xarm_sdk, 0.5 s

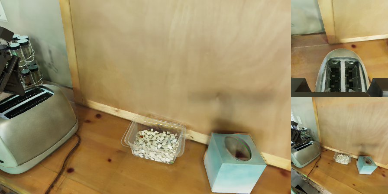R 334 -34 219, 73 -4 -68, -6 -100 0, 37. Camera 65 -574 540, 75 35 -56, 44 -90 4
arm.set_servo_cartesian([334.2, -34.0, 219.3, -180.0, -47.2, -3.5])
arm.set_gripper_position(423)

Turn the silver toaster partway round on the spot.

arm.set_servo_cartesian([329.4, -39.4, 212.8, -179.8, -46.1, -3.4])
arm.set_gripper_position(427)
